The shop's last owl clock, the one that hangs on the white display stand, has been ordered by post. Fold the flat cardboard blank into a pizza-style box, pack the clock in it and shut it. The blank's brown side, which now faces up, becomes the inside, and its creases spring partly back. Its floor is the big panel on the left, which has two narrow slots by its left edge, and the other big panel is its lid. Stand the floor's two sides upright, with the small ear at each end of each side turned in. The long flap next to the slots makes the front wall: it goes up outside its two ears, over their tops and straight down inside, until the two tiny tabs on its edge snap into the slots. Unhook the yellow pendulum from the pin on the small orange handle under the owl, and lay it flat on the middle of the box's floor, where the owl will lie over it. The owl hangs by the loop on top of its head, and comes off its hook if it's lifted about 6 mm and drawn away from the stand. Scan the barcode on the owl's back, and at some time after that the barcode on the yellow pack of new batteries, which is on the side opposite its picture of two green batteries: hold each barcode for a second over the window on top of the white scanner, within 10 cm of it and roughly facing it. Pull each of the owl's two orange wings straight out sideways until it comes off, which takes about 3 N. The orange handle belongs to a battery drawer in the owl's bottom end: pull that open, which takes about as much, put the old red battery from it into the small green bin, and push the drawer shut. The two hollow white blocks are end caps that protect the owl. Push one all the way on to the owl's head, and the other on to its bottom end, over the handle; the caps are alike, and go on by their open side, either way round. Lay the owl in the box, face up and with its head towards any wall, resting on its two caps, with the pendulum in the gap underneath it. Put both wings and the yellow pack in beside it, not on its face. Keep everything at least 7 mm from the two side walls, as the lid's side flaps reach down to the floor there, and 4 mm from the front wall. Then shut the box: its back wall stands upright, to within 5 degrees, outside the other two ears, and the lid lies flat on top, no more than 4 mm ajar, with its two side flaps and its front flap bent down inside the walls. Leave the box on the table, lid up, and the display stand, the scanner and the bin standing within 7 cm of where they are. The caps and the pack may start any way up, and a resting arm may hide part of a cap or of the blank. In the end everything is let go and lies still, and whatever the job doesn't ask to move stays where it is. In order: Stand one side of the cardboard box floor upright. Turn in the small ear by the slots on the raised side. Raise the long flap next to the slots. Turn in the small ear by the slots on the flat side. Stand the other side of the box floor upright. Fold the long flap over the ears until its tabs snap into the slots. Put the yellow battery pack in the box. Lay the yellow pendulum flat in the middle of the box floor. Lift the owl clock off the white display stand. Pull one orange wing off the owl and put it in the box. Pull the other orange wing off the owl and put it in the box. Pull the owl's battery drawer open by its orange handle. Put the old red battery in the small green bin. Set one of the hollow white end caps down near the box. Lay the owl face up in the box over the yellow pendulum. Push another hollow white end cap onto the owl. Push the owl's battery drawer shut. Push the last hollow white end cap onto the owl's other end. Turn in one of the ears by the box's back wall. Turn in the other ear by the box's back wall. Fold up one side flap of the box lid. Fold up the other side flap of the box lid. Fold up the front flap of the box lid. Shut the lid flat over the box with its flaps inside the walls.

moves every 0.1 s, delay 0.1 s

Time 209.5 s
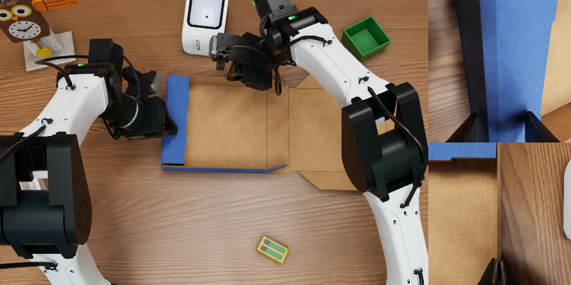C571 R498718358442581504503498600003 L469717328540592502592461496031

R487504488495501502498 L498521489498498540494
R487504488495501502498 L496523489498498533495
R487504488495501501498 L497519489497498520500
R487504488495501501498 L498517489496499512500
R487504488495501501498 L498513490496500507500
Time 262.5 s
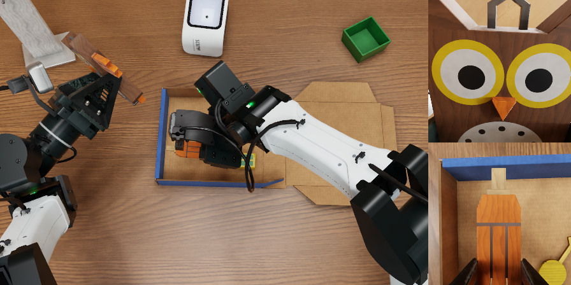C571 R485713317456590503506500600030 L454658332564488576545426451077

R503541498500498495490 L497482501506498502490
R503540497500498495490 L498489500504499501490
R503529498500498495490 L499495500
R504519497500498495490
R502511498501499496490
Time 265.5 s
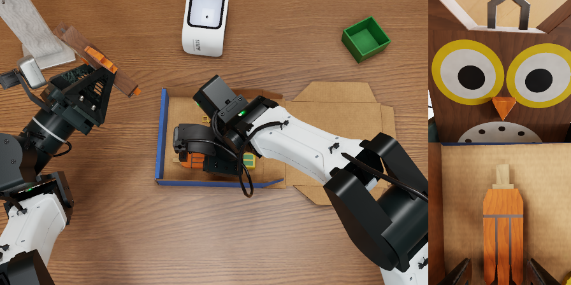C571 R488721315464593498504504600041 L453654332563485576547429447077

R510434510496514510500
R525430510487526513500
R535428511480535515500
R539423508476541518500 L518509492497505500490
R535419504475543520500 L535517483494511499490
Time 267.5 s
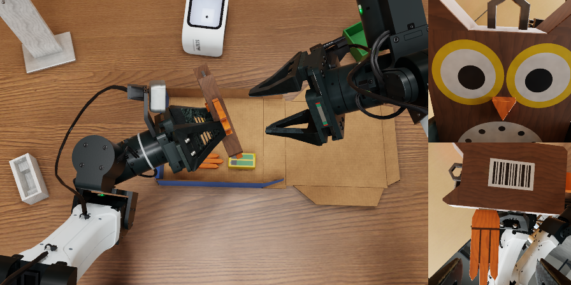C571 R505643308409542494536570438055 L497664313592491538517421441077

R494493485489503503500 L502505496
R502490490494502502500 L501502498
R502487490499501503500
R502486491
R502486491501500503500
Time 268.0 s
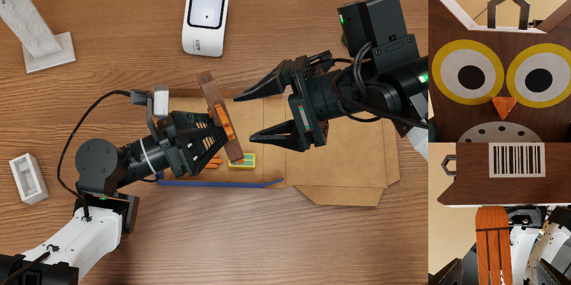C571 R503644307409541493534563430055 L498666312592492537517421441077

R502489492
R501493494
R500497497
hold
hold
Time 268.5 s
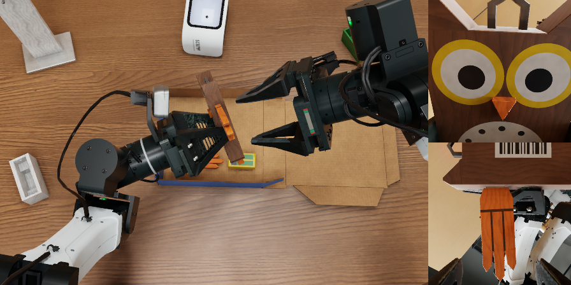C571 R503641305408539493533564431055 L498666312592492537517421441077

hold
hold
R495503500500500501500
R491504500500500502500
R489504499498500502500
R493502499
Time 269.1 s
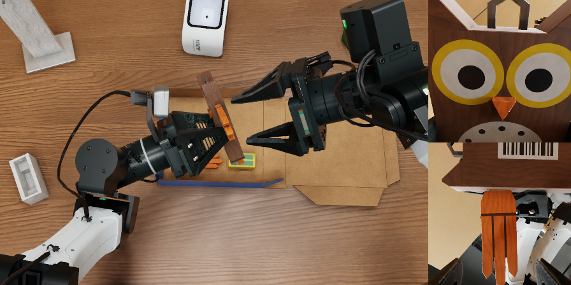C571 R501642305408537492532566432055 L498666312592492537517421441077

R494501499498501501500
R494501500499501502500
R493502499
R492503499498501502500
R494502499
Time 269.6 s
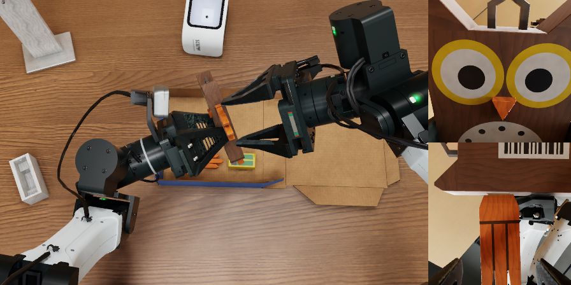C571 R498643305406534492530566431055 L498666312592492537517421441077

R497501499
hold
hold
hold
hold
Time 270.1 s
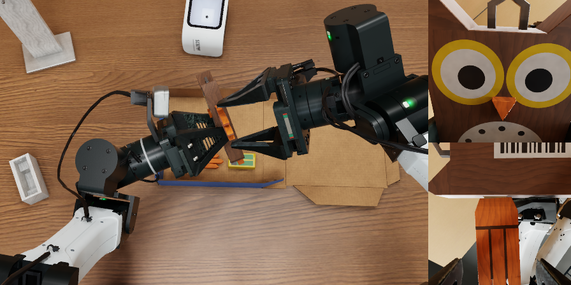C571 R497644304406534492529565430055 L498666312592492537517421441077

hold
R500500501500501500466
R500500501500501499466
R500501501500501499485
R500501501500501499493
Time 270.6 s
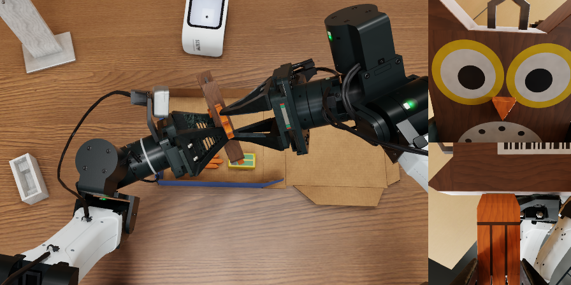C571 R497643304406533492529565430029 L498666312592492537517421441077

R500501501500501499493
R500501501500500499493
R500496498500499501490 L498502502498499500490
R500491494501497503490 L497504505497497499490
R499487491501496504490 L496506507495496499490
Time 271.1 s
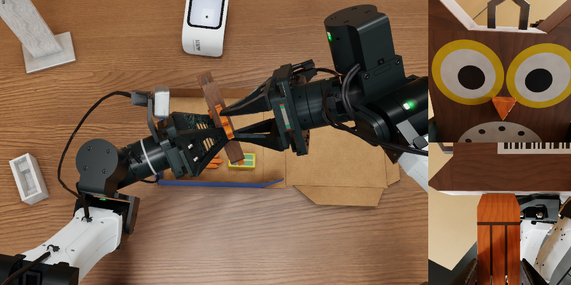C571 R497644304406534492529565430029 L498666312593492537517421441077

R499483488502494506490 L494509509494495499490
R499482488502494506490 L494509509494495499490
R499479485502493507490 L494511511493494499490
R499477483502493507490 L494512511493494499490
R499477483502493507490 L494512512493494499490
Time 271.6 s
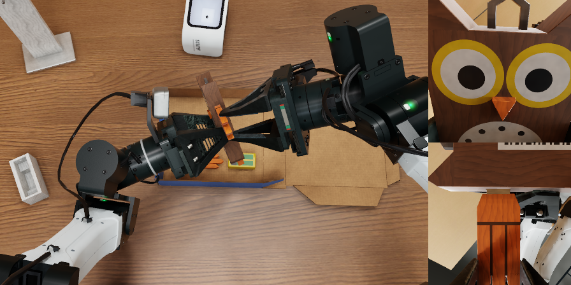C571 R497642303406533491529566430029 L497667313592492539518419443077

R500480486501494506490 L495511510494496500490
R500483490500495505490 L495509509496497500490
R502487494500498502490 L496508508498500500490
R503488496501501500490 L497508508501501500490
R504489498502503498490 L498507507503503500490
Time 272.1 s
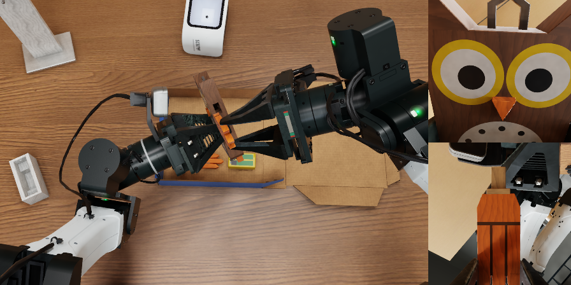C571 R497640299406531488530564430029 L497669315591493541519419445077

R505490501502505497490 L499505506504505501490
R503491503503504498490 L499503505503505501490
R502493504503503499490 L499499505502503501490
R501493503 L499497505502502500490
R500493502 L498497506
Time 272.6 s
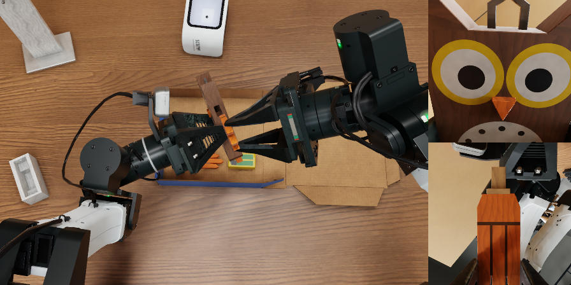C571 R499640299407535492530563429029 L497671315592492538517420443077

R500492502 L498497506
R500491501 L498497506
R500493501 L498497505
R500496500 L499498503
hold
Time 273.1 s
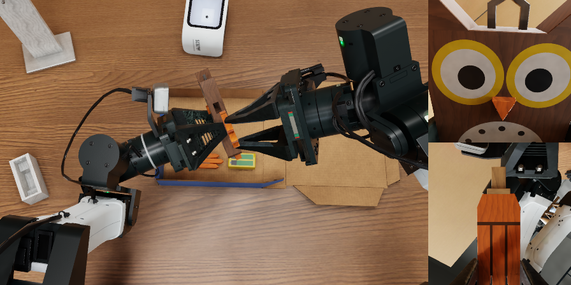C571 R499638299406534493529565430029 L497671316593492537516421441077

hold
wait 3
R516490501504499499490 L493497521491495499490
R532481501508499499490 L486493541482490497490
R525494508526492497490 L477493555472485495490
R510514513541485494490 L472494558465481494490
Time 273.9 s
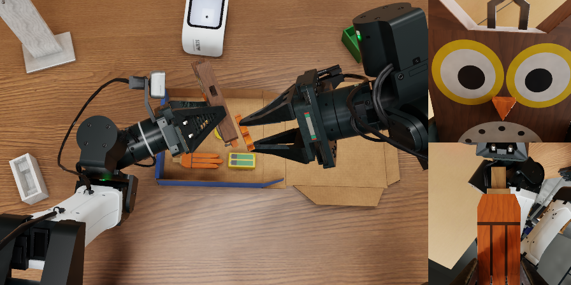C571 R506633298408538495531566432029 L493671326590499543518411459077

R498534513548478489504 L467498553461478493490
R496547515549476485490 L464497548461477492490
R494550513549471483493 L461494539462476492490
R495552513548468483493 L460491532462475492490
R493555517548466483493 L459488521463474492490
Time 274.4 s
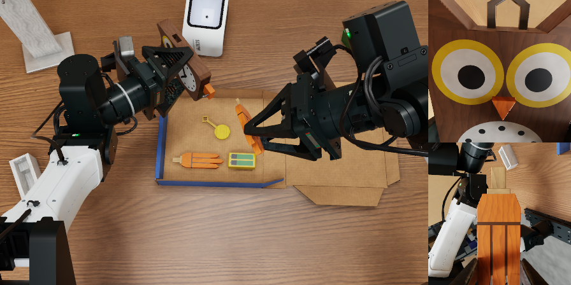C571 R505646300417555494556582489029 L479677345575529560513405529077

R491556520548465483490 L458483514465473493490
R486562524546463482490 L457478503466472493490
R483570527543463481490 L457474496467472494490
R481579527539462480490 L462473489473474495490
R481584524535462479490 L468474487478477496490
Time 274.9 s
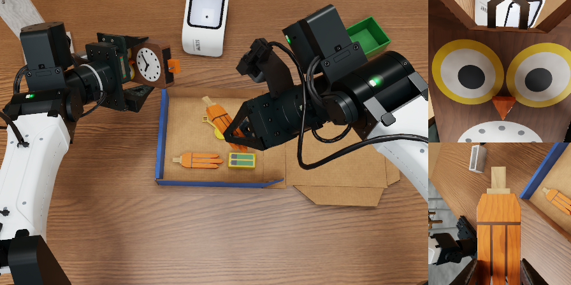C571 R497664309431572498558556559029 L461675345556559558487437577077

R481586520533460479490 L481480489488485498490
R483588517531459478490 L491484495496492499490
R486587511529459478490 L498488497500496500490
R488587508527459479490 L500489496
R495576504520467482490 L501489496
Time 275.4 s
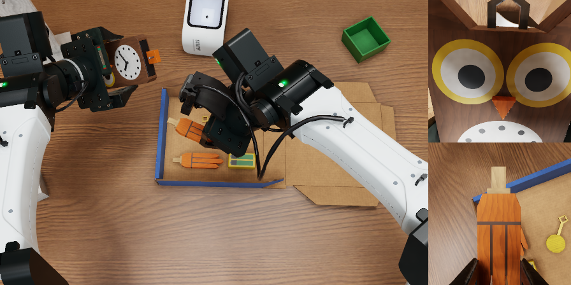C571 R486691316449586502525513596029 L456672343550565557475448582077

R501566501513476485490 L502489495
R506557499507485489490 L502490496
R506553497502491492490 L502492498
R508555494499495493490 L502497499
R508556492497497494490
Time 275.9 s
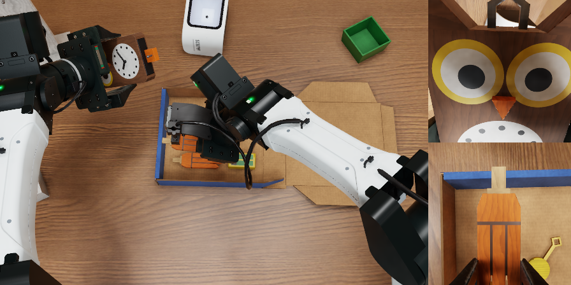C571 R484707318455589506506496600029 L456669342549564559475446580077

R508555490496498494490
R508554490495498495490
R508543489495498495490
R509533489495498495490
R508524490495498496490
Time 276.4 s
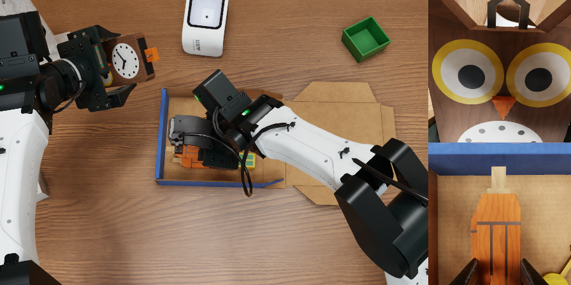C571 R484718318456590506505496600029 L456669342549565559475446580077

R507522491496499496490
R507522491496499496490
R507522491496499496490
R506519492496499496490
R504512495498499498490
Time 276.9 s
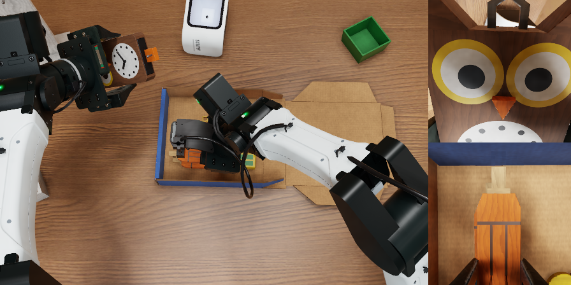C571 R486722317459591503505499600029 L456669342549565559475446580077

R502504497
R501502498
R501501498
R501501498499500500514
R501501498499500500512
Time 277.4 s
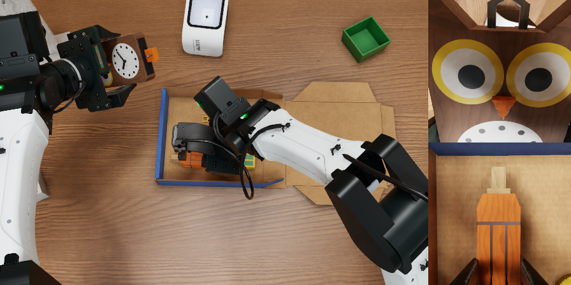C571 R486723316459591503504499600033 L456669342549565559475446580077

R501501498500499500508
hold
R499498500
R498498501
R496481504501500502500
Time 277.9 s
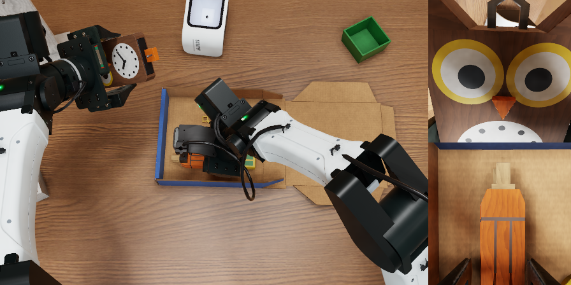C571 R487724316460592502504499600041 L456669342549565559475446580077

R493464507502500503500
R493453507503500503500
R491445509505500505500
R497442508507500507500
R501442508509499509500
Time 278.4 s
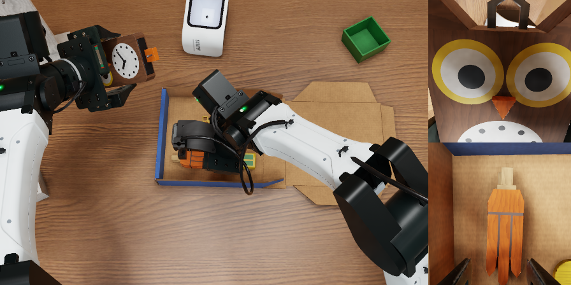C571 R487717315462593500504502600041 L456669342549565559475446580077

R511437508514497514500
R522433509517496517500
R530430509519495520500 L513511491497504499490
R531428510520494521500 L526521483494508499490
R530429507520493521500 L540528476492512499490
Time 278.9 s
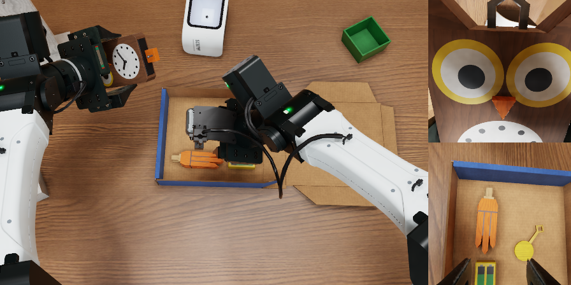C571 R494692318443580517501480598041 L459671341551566556476448582077

R528430505520491520500 L546527474492514499490
R522438505519491519500 L546523475494514500490
R515446506518491518500 L545520476495514500490
R499472504511493513500 L538516479496512500490
R486494504505495507500 L531513484496510500490
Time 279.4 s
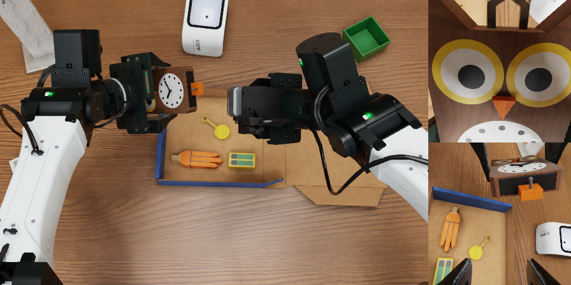C571 R501671324425558530502455589041 L477680332560570539492457590077

R489503501500498503500 L518509490498506500490
R493506499497499501500 L509508494498503500490
R498503498 L503508497
R499500498 L503507497
R499500498 L503507497
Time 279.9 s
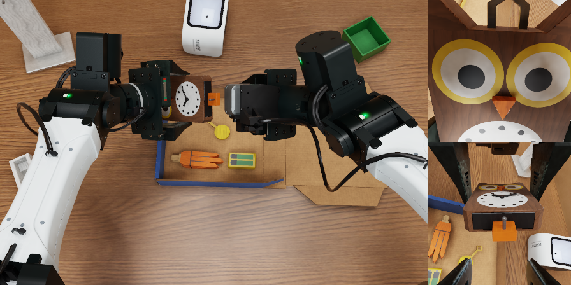C571 R499671324423556530501454589041 L481681330562570536496457590077

R499500498 L502507497
R499500498 L502507498
L502505499
L501503500
L501503500
L500503500
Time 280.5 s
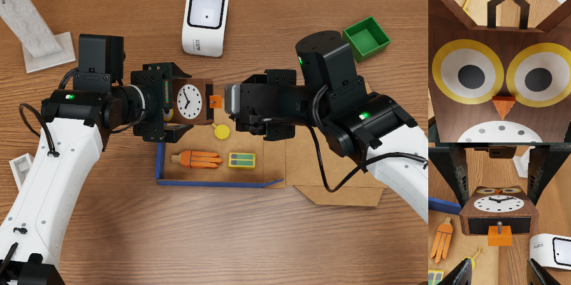C571 R499671324423556529502455590041 L482682329562571535497458591077

L500503500
L500502500
hold
hold
hold
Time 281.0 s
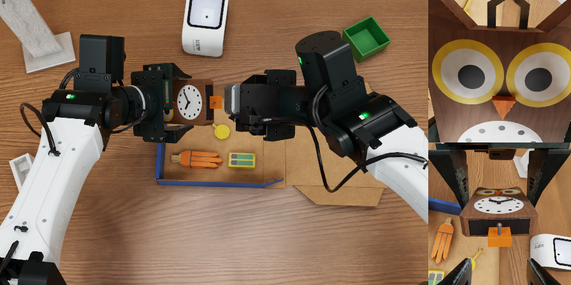C571 R499671324422556529502456590041 L482682329562571534497458591077

hold
R493498503501499501500
R488497506502499501500
R485496507
R488496507
R490493508503500501500
R493494509503501500500
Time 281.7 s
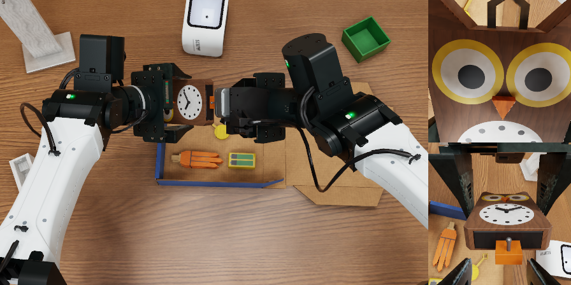C571 R495674323422556526499457590041 L482682329562571534497458591077

R493496509
R493495509503501500500
R494496509503502500500
R496495509503502500500
R497493508503502500500
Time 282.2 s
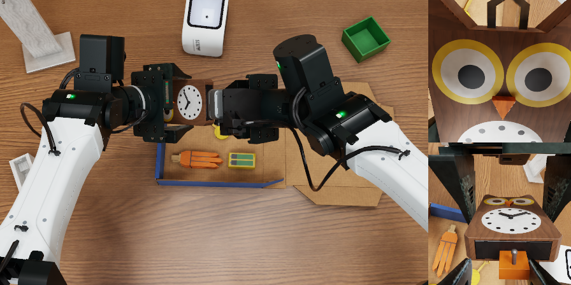C571 R492676323421557525498457590041 L482683329562571534497458591077

R499493508502502500500
R499493508502502500500
R499493508503502500500
R499492508503502500500
R499493507502502500500
R499494505
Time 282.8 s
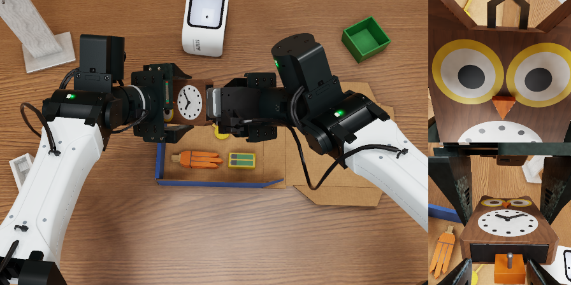C571 R492675325421556526498456590041 L482683329562571534497458591077

R500498503
hold
hold
R500500500500500500471
R500499500500500500471
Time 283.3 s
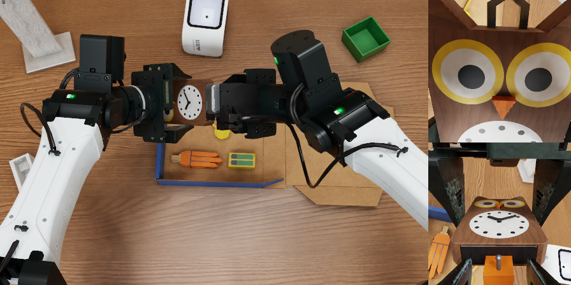C571 R492674325422556527499456590026 L482683329562571534497458591077

R500499500500500500486
R500499500500500500493
R500499500500500500493
R500499500500500500493
R501497500501500500490 L496503502500499501490
R501495501 L492506503499497503490
R503493501502501501490 L489510504499496505490
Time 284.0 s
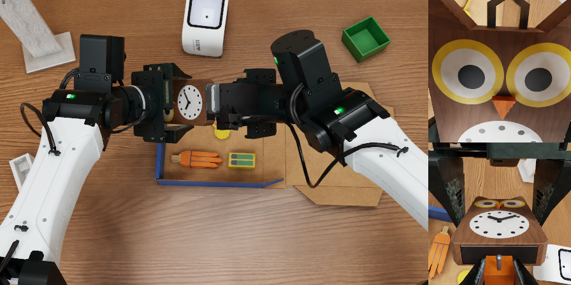C571 R492674325422557527499456590020 L482682329562571534497459591077

R505490502503501501490 L485513504499495507490
R507488501503501501490 L485513505499495507490
R510487500503501501490 L485513505499495506490
R513485498 L486512504499496506490
R516483495 L487512504499497505490
R517481494502500502490 L486511505500497505490
R517481494502499502490 L486511505500497505490
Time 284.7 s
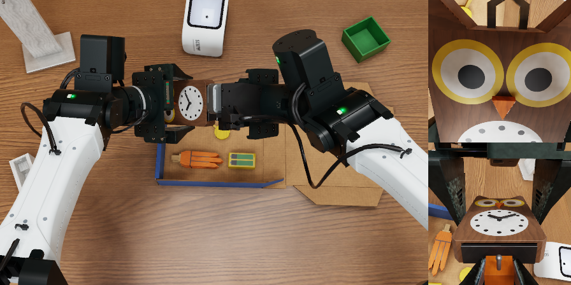C571 R494673325423558527499457590020 L483683329563570533497459591077

R515483495503499502490 L485510505500497505490
R514483495503499502490 L484510505500497505490
R514483495503499502490 L484510506501496505490
R513484495503499502490 L487509505500497505490
R510487497503499502490 L491506503501498504490
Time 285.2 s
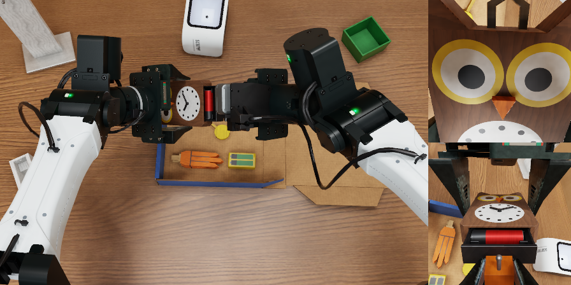C571 R496671323423558527499457590020 L481684329563570533497460591077

R508489497503499502490 L495503503501499503490
R508490497503499502490 L495503503501498503490
R508490497503499502490 L495503503501498503490
R508490497502499502490 L495503503501498503490
R508490497502499502490 L495503503501498503490
R508490497503499502490 L495503503501498503490
R506491497 L495503502501499503490
R504494497 L495503501500499503490
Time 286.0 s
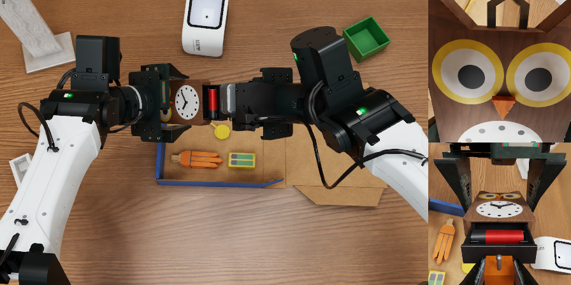C571 R498670323423557528499455590020 L480684330563570534497458591077

R501496498 L496503500
R500497498 L497503499
R500497498 L497503499
R500497498500500501521 L498503499
R500497498500500501521 L498503499
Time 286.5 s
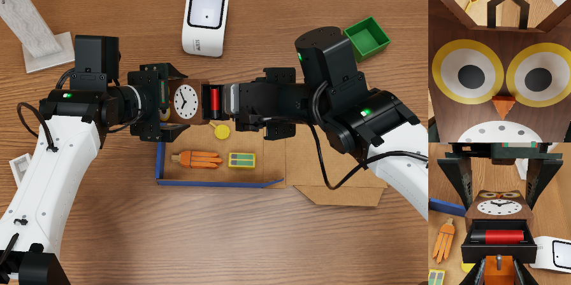C571 R499669323422557528499455589026 L479685330561571535497458591077

R500499498500499501513
R499506500 L507496497499502496490
R499510502 L509494497499503495490
R499510502 L510494497499503495490
R513500498 L509494498500502495490
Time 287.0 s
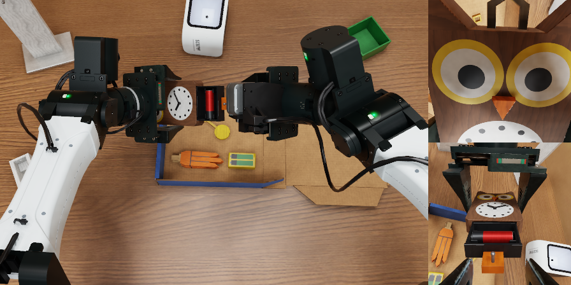C571 R499666322421554528499453588039 L477686330557574536497459591077

R526490494499501498500 L507494500500502496490
R532480491 L505495500500501497490
R529468488504499501500 L503496501
R516470490505497502500 L501497502
R505477496506497503500 L500498502
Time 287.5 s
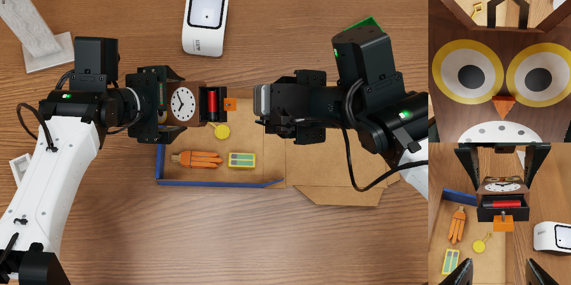C571 R510664319424559527500459591039 L479686330560572534497459591077

R499483499505497502500 L494505487498500506490
R499486499504498502500 L488512472495501512490
R500486500504499502500 L481521457493502520490
R500487500504499501500 L476526448494503525490
R500487501504500501500 L473530444493504528490
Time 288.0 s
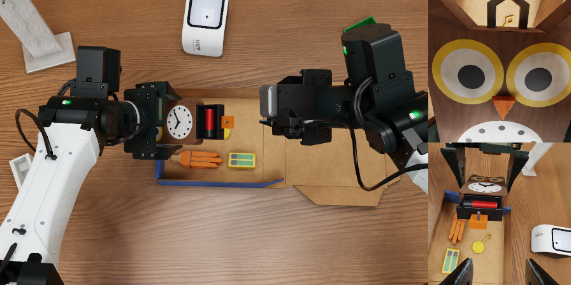C571 R510663319422557526499457590039 L476691318551582525502470595077

R500490500 L470533444492504529490
R500496500 L468535444491504530490
L467535444491504531490
L466534445491504530490
L465532446492503530490
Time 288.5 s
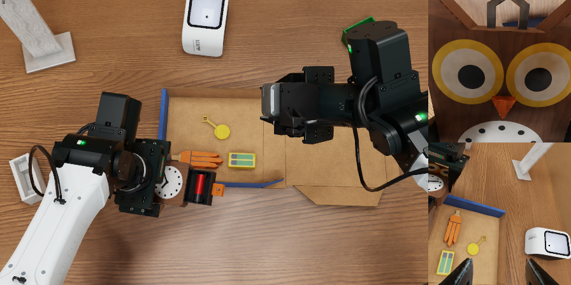C571 R510660319422556527499455589039 L468704294524597507516489598077

L470530459494502525490
L474528472496500520490
L480527484498499514490
L484527490500500511490
L487528492500500508490
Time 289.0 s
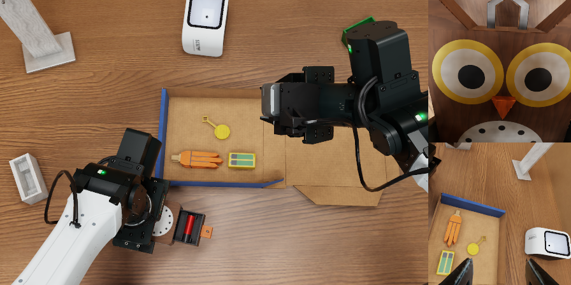C571 R510660319422556527499455589039 L463714284506600501519497598077

L488530492498500508490
L489529492498500507490
L489529491498500507490
L489520491498501506490
L489512490498501506490
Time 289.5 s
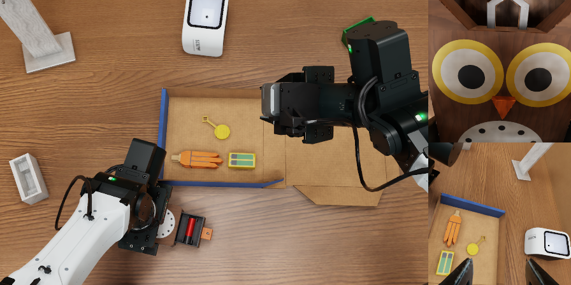C571 R510660319422556528499455589039 L462724284505600501518498598077

L490506492499501506490
L490506493499501506490
L490505494499501506490
L491505494499501506490
L492504494499501505490
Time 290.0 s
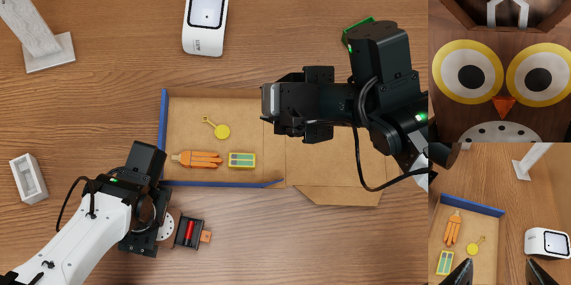C571 R510660319422556528499454589039 L461724283503600501518499598077

L494503496499501503490
L497502497
L499501498
hold
hold
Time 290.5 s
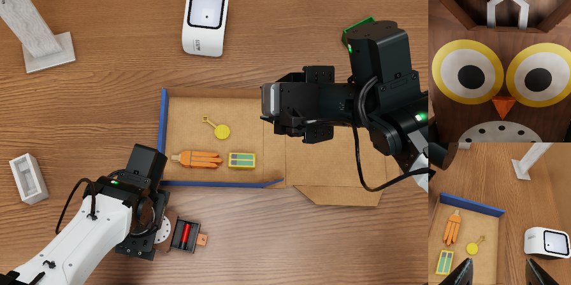C571 R510660319422556528499454589039 L460725282500600500519500598077

hold
L500500499500500500519
L500500499500500500519
L500500500500500500514
hold
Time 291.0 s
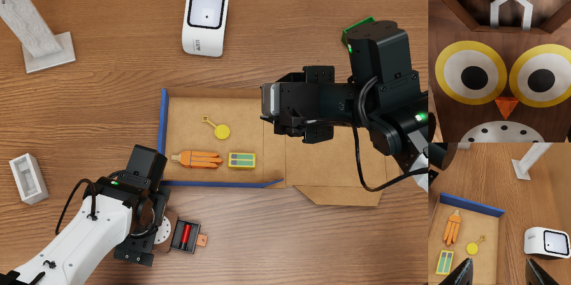C571 R510660319422556528499454589039 L460725282499600500519500598093

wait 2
R491509497488504500500 L502483505502500499500
R481518494476509499500 L503468509504500499500
R473526490465516497500 L505457514506500498500
R468528488460521496500 L505454516507500498500
R469526487459527495495 L498459511505502500500
